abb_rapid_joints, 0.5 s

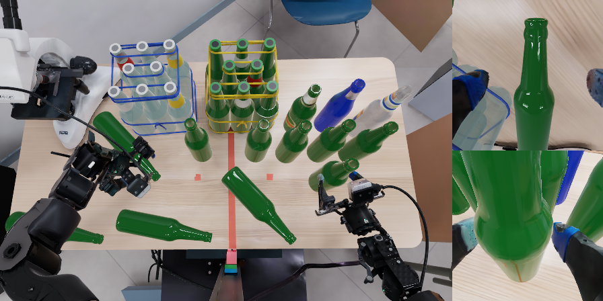R joints -25 55 -18 85 47 3 21, 273 -262 138, 88 23 -41, 25 -97 0, 66. L joints -49 -51 72 62 62 -37 -46, 307 250 89, 8 -21 -97, -68 70 -21, 91. Camera 155 -4 873, 25 2 -97, -1 -100 -2
T_ROB_R: MoveAbsJ [-25.2,55.3,-17.8,84.8,47.1,3.1,20.7], vmax, fine, tool0;
T_ROB_R: g_MoveTo 65.8;
T_ROB_L: MoveAbsJ [-48.6,-51.2,72.3,61.8,62.1,-37.5,-45.9], vmax, fine, tool0;
T_ROB_L: g_MoveTo 91.4;

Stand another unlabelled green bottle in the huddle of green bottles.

T_ROB_R: MoveAbsJ [-25.2,55.5,-17.8,85.1,47.3,3.0,20.6], vmax, fine, tool0;
T_ROB_R: g_MoveTo 92.5;
T_ROB_L: MoveAbsJ [-48.6,-50.9,72.5,61.6,62.3,-37.6,-45.9], vmax, fine, tool0;
T_ROB_L: g_MoveTo 58.1;
